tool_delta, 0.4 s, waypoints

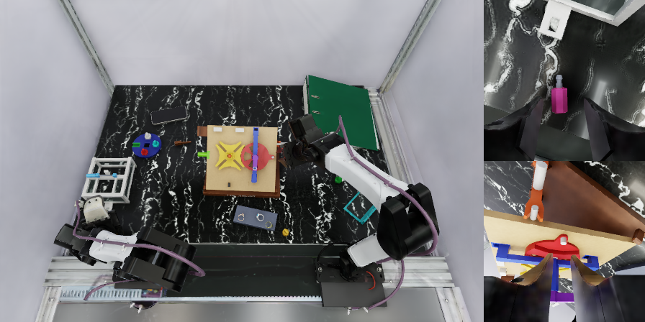R 122 815 506, -15 84 51, 30 53 -79, 20. L -431 949 303, -22 70 68, 94 -2 33, 48. Camera 968, -1 86 51, 100 1 0

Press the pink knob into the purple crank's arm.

R500500500500500500501 L500496500503500500501
